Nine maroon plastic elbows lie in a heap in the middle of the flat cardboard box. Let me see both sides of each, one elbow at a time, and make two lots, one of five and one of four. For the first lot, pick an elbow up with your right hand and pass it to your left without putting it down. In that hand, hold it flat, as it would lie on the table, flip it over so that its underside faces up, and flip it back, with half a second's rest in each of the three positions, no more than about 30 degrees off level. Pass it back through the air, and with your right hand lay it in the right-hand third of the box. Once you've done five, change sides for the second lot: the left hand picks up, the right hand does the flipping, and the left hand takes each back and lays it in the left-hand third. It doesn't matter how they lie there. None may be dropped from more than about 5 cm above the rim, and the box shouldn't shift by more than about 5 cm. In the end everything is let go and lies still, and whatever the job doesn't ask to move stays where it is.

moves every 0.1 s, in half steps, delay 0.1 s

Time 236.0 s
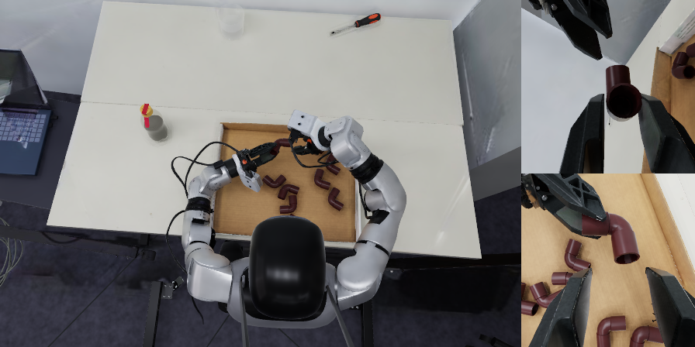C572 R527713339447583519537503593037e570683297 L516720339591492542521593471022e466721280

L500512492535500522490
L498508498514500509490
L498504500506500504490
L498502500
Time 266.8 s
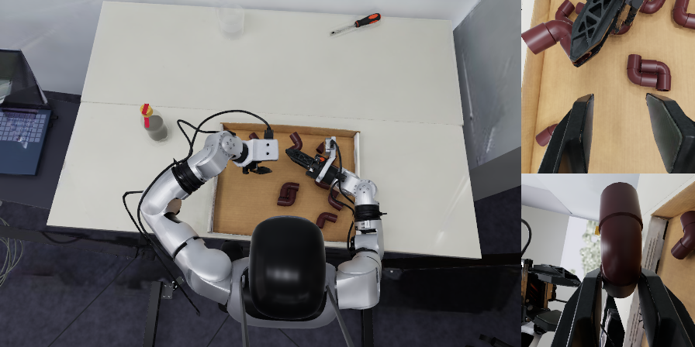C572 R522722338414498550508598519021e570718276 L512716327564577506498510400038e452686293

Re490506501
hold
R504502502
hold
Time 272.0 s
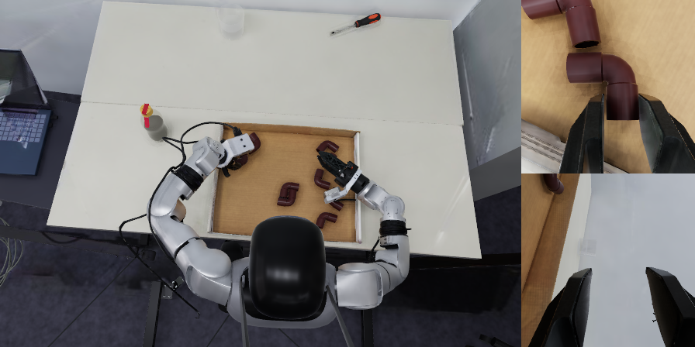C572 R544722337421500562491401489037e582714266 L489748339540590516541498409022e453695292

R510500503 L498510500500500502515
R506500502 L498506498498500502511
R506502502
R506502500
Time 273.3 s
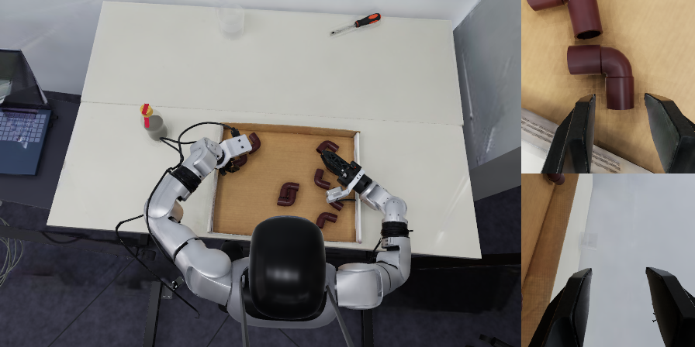C572 R545722337423501564490401490037e582714265 L488745336540590516539499408035e451694290

L599460365506554470470
L598470375506552470483
L583474398507544472500
L549484443503524484500
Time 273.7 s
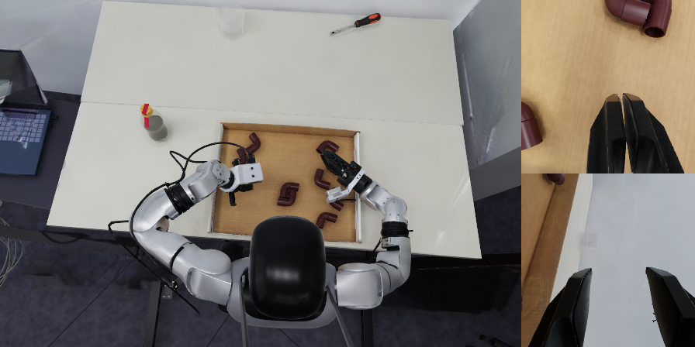C572 R545722337423501564490401490037e582714265 L501739316556583505512498401002e445694284

L523492471502510492500
L506498492
L504500494
L502502494
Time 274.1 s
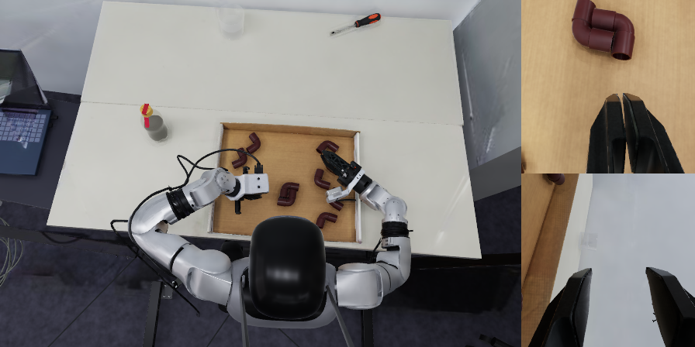C572 R545722337423501564490401490037e582714265 L506737312560580503504500400002e444694283

L502502494
L500502496
hold
hold
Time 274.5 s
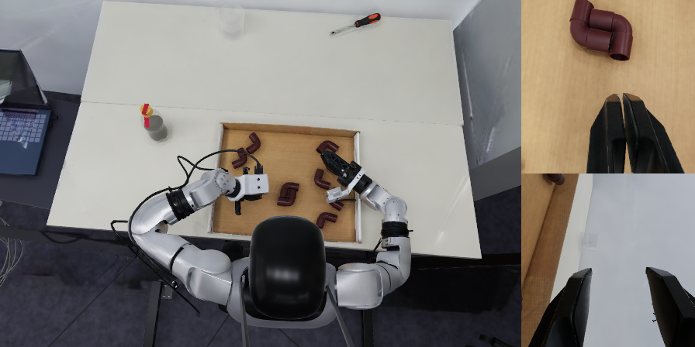C572 R545722337423501564490401490037e582714265 L506737311561579502505499400002e444695283

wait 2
R506500500 L510510499
R510500499 L520522499
R518500499 L536546500
R520500499 L542564502
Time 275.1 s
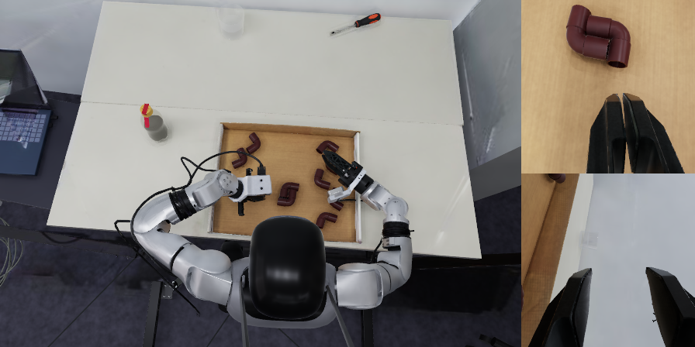C572 R546722337423501564490401490037e583713265 L509739311562578501504498400002e446697284

R516500499500498500500 L542558504
R508500502 L532548504
L526528501
L526516499
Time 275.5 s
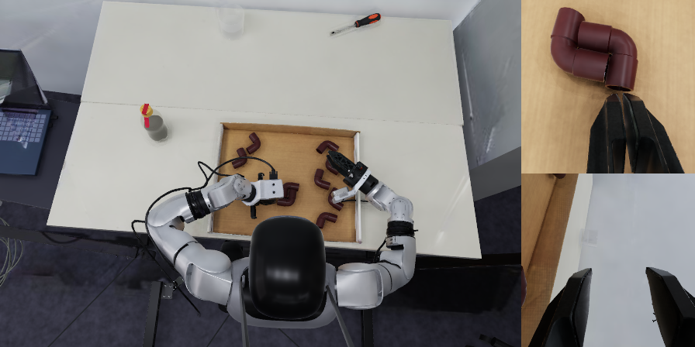C572 R549721337423501564491401490037e584712266 L516748311562578501505498400002e452703287

L528506495
L534502496
L530502496
L526502497
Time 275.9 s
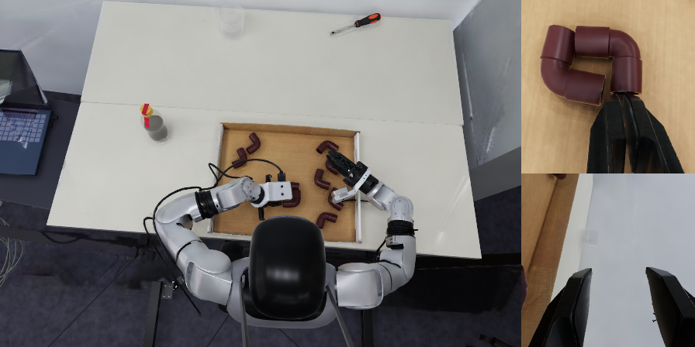C572 R549722337423501563490401490037e584712266 L521749310561579502505499400002e455706289

L510500497
L500498498
L488476497508506510500
L484454493517512517500
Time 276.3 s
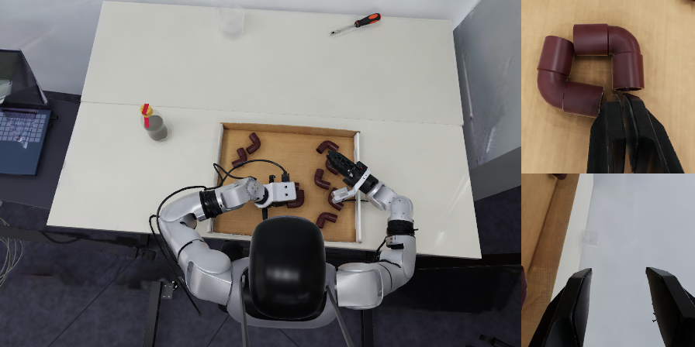C572 R549722337422501563490401490037e584712266 L522749310560580503505499400002e458706290

L485432485530522533500
L491424478538526542500
L493446480532522536534
L491474484521512527534
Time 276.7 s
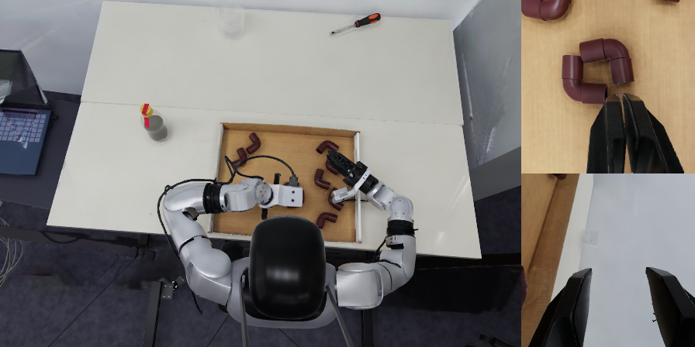C572 R549722337422501563490401490037e584712266 L521737308547588511491517402008e461698296

L490494497511504515522
L496496502506500508505
L496498504
hold
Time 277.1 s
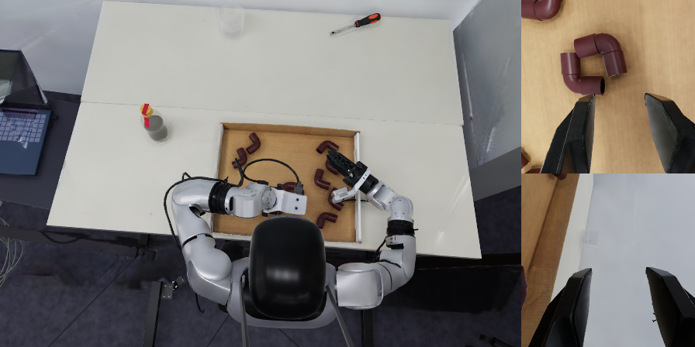C572 R549722337422501563490401490037e584712266 L520735307539591515486522403036e465696299

hold
hold
hold
L512508505493492514500
L520516509483482527500
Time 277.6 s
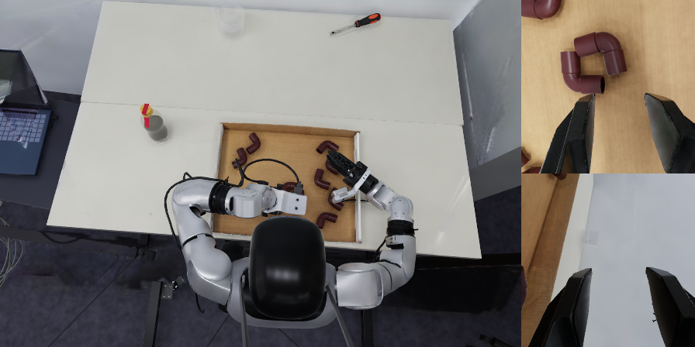C572 R549722337422501563490401490037e584712266 L520735307538591516486523404036e468695300

L524540507466466548500
L524558505457454558500
L518566505466462546500
L499568512482472531500
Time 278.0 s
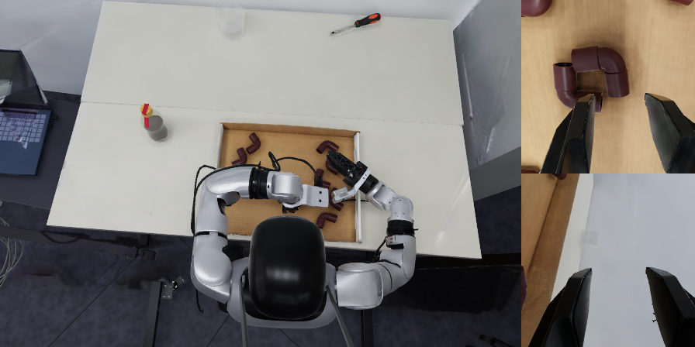C572 R549722337422501563490401490037e584712266 L528742308509600502500503400036e486689303

L493558510493486512500e520498497
L498546508498494504500e510498497
L496528502498496500474
L498514500498498500474
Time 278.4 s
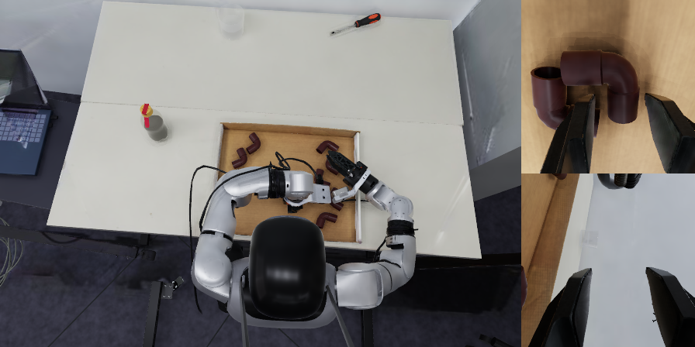C572 R549722337422501563490401490037e584712266 L527749310504600501505501400031e492688303

L500506498498498500485
L500504498498498500489
L498500498498498500489
L498494500498498500489
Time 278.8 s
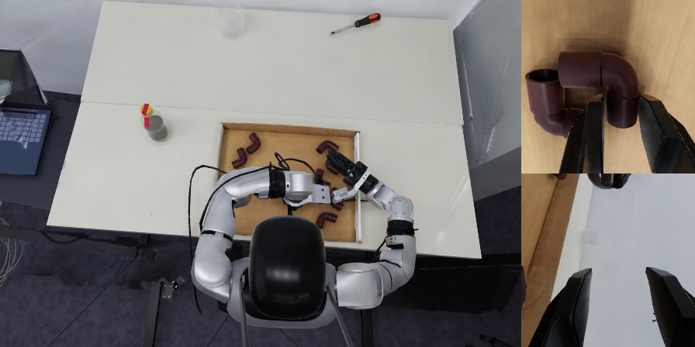C572 R549722337422501563490401490037e584712266 L527750310504600501506500400022e491687303

L485446529499490490490e468448510
L473398559501480480490e440416511
R488500495498496502500 L462372582502472470490
R476500491494492504500 L468374574498474464490
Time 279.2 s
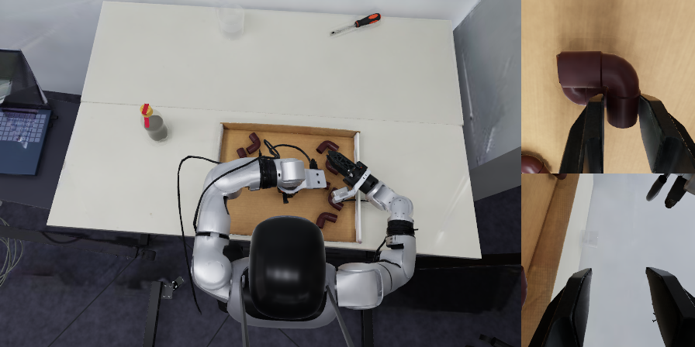C572 R549722337422501563490401490037e584712266 L523739318510599504515503401022e486679304

R453500484488486509500 L479412557501482472490
R439500479485482511500 L492452536501490484490
R433498475485482513500 L501486512500498494490
R435498475485482511500 L499490512
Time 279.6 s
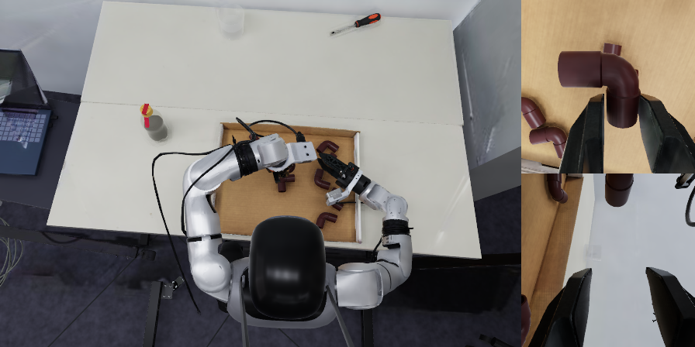C572 R542722334418502557494400496037e582713266 L520726326523597504524498403022e477671303

R449498481486486509500 L498492508
R463500486490490507500 L498494508
R480496493494494506500 L500494508
R488496497 L500494508
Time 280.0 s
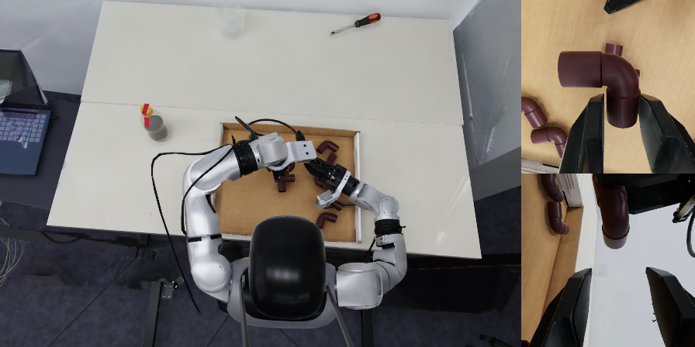C572 R533722332414502551499400503037e581715267 L520726326523597504524498403022e477671303

R494498498 L498494506
L500496504
L500498502
hold
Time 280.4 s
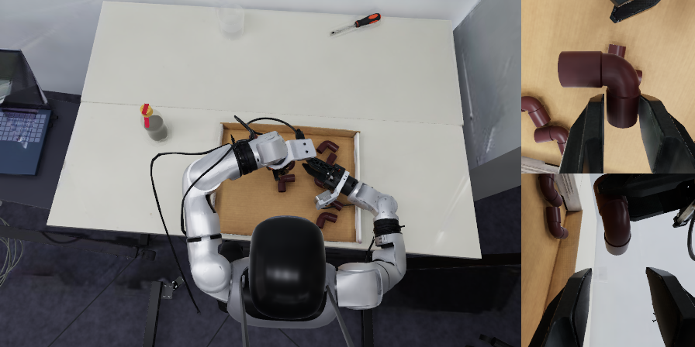C572 R533722331413502550500400503037e580715267 L519725327524597505525499403022e477670303

hold
hold
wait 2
R494500502500498504500
R486500507500498506500
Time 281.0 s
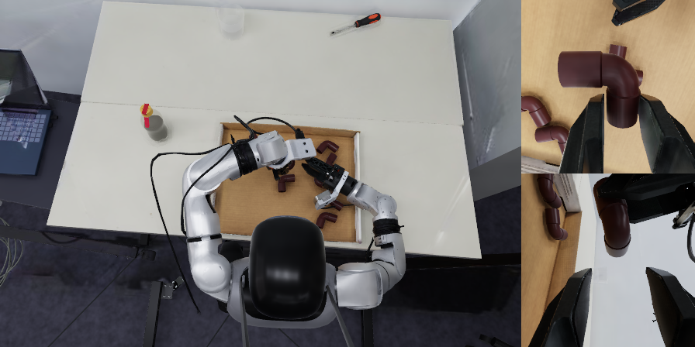C572 R532722332413501550501400504037e580715268 L519725327524597505525499403022e477670303

R475502513501496510500
R467504518501496512500
R461506522500498508500
R459506522
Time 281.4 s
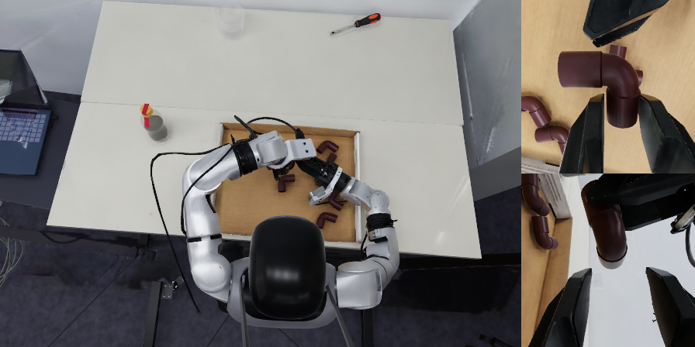C572 R528721334412495548508400503037e577716271 L519725327524597505525499403022e477670303

R465504520
R471504518
R483506511500500496473
R490504507500500498473
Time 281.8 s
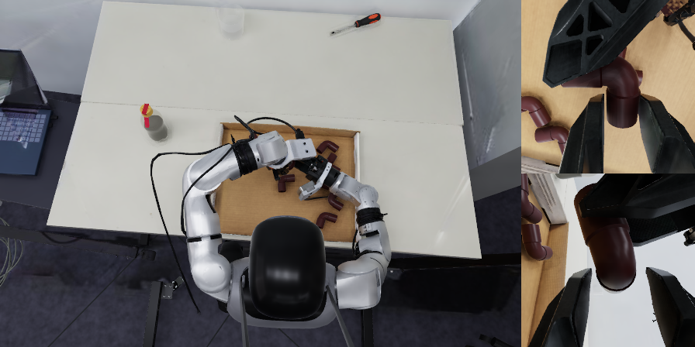C572 R522721337412494548509400503033e573717274 L520725327524597505525499403022e477670303

R496504502500500498483
R498500502502500500489
R498500502502500500489 L500498500500500500517
R498500500502500500489 L500496500500500500517
